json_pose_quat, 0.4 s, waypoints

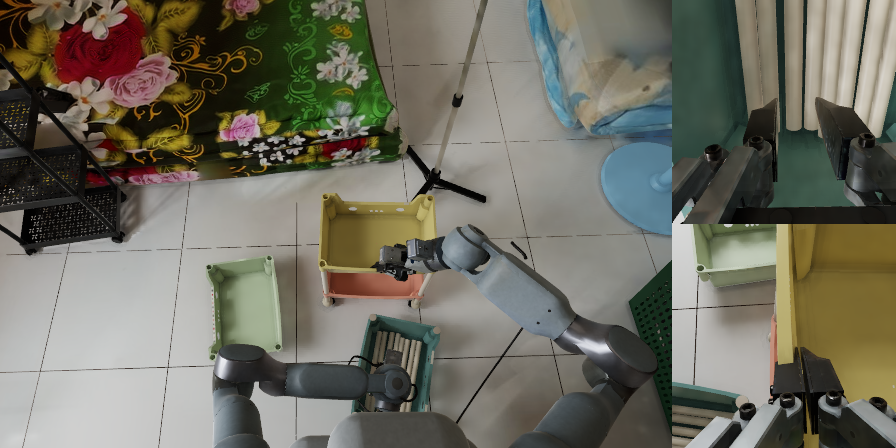R 493 -24 360, 12 63 -76, 99 -4 13, 3. L 207 -56 86, 2 0 -100, -23 -97 0, 24. Camera 79 52 1532, 42 1 -91, -1 -100 -2
{"right": {"position": [0.493, -0.024, 0.360], "rotation": [0.192, -0.662, -0.666, -0.286], "gripper": 0.003}, "left": {"position": [0.207, -0.056, 0.086], "rotation": [0.000, 0.993, -0.114, 0.009], "gripper": 0.024}}

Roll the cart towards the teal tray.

{"right": {"position": [0.493, -0.011, 0.361], "rotation": [0.195, -0.660, -0.667, -0.287], "gripper": 0.000}, "left": {"position": [0.199, -0.056, 0.072], "rotation": [-0.001, 0.994, -0.112, 0.000]}}
